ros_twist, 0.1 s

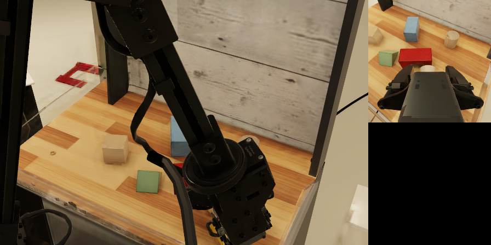R 248 -84 38, 69 43 -59, 53 -84 1, 50. Camera -124 -241 456, 69 38 -62, 49 -87 0

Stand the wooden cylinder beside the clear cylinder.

twist: {linear: {x: -0.003, y: 0.003, z: -0.019}, angular: {x: 0.00, y: 0.00, z: 0.00}}
gripper: {position: 0.051}
